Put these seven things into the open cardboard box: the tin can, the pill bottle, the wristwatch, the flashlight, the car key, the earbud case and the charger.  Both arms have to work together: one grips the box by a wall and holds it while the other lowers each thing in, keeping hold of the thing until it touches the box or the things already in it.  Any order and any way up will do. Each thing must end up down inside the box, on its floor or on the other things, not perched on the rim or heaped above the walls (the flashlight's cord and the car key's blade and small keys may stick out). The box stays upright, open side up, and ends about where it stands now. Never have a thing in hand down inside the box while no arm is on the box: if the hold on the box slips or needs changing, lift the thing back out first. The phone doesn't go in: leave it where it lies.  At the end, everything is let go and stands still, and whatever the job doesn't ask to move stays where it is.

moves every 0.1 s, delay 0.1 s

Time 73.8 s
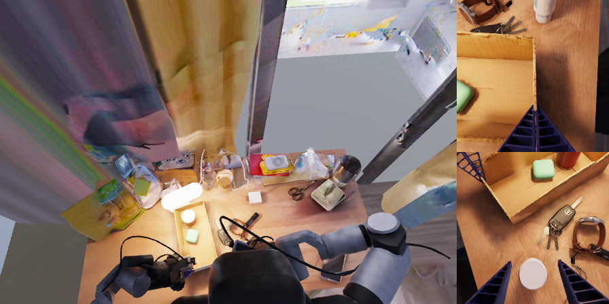C560 R506782302445582516528500596061e602696299 L463795290561576520531500405003e391715223

R506500496
R507500496
R507499497
R505500497
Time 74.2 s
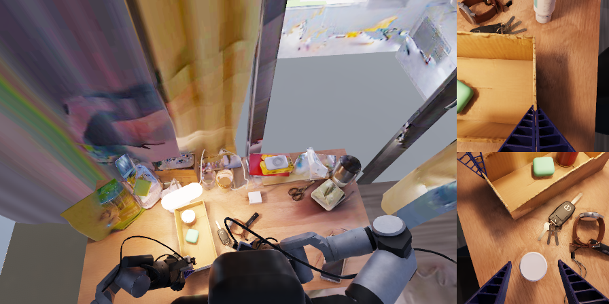C560 R509782301444581516528500596061e605695297 L463795290561576520531500405003e391715223

R502500498
R501500498
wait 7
R499510500
R498519500
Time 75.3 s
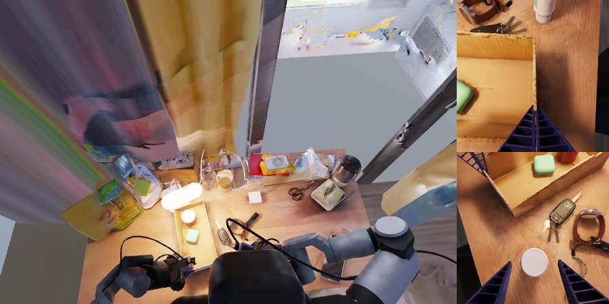C560 R509782301444581516528500596061e606696296 L463795290561576520531500405003e391715223

R499523499
R500522499
R500522499
R500521500
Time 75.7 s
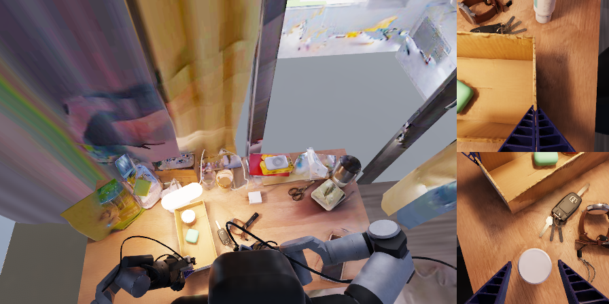C560 R509791301444581516528500596061e605701295 L463795290561576520531500405003e391715223

R500512500500500500460
R500504500500500500460
R499501500500500500460
R499500500500500500460
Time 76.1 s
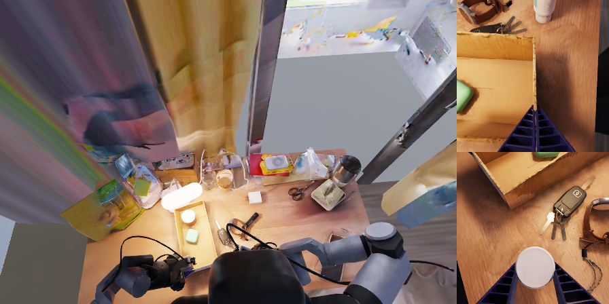C560 R509795301444581516528500596042e604704294 L463795290561576520531500405003e391715223

R499500500500500500460
R499500500500500500460
R499490500
R499479500
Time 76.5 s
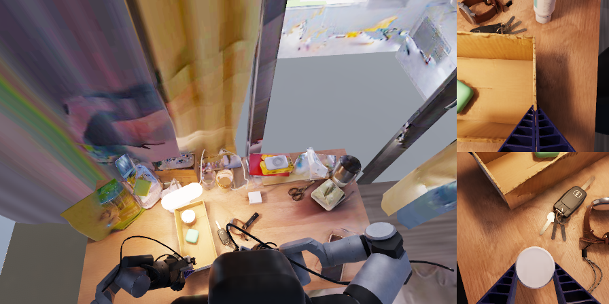C560 R509795300444581516528500596042e604703294 L463795290561576520531500405003e391715223

R499468502
R499465502
R498478502
R498492501
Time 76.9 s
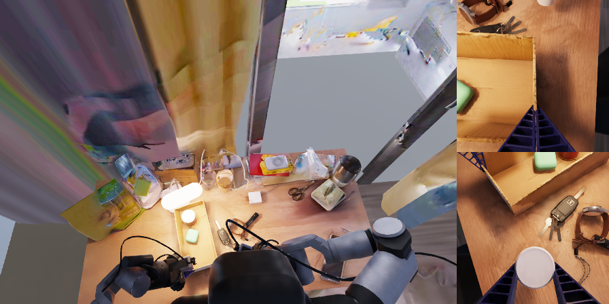C560 R509784300444581516528500596042e605697296 L463795290561576520531500405003e391715223

hold
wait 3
R488494506501498501507
R476489511501495501500
R469486515501493501500
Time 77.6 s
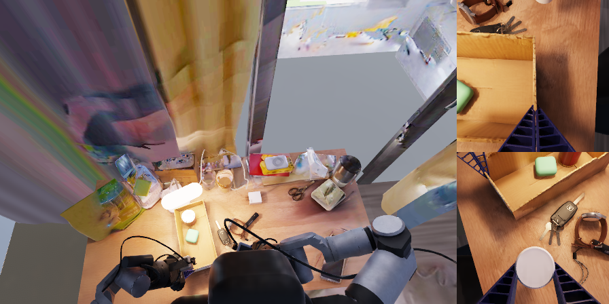C560 R506781301443581515526500597042e603695298 L463795290561576520531500405003e391715223

R469485516502493501500
R468485517502493502500
R479490511501495501500
R478493511501496501500
